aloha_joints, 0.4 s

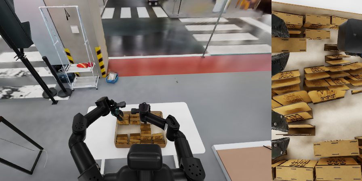R joints -76 -7 86 -60 12 62 81, 549 -80 103, -1 -9 -100, 99 -15 0, 14. L joints -98 36 -109 -73 41 20 -61, 562 147 181, -2 -40 -92, -100 5 0, 34. Camera -98 42 1249, 69 -3 -72, -5 -100 -1
[-1.718, 0.632, -1.907, -1.267, 0.719, 0.356, -1.066, 0.36, -1.327, -0.122, 1.505, -1.039, 0.203, 1.079, 1.410, 0.14]

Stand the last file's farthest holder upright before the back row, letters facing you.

[-1.639, 0.502, -1.899, -1.016, 0.695, 0.266, -1.105, 0.22, -1.284, -0.093, 1.488, -0.966, 0.198, 1.036, 1.360, 0.12]
